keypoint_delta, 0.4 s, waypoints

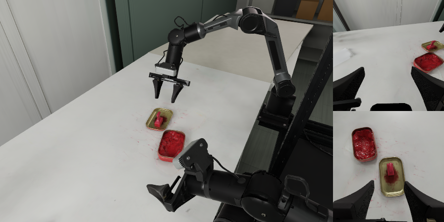R -4 493 727, -21 86 -46, -90 1 43, 62. L 3 444 332, -73 44 52, 60 7 80, 100. Camera 593, 0 61 79, 100 0 0

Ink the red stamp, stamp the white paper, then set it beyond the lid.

R484521493513494496515497475
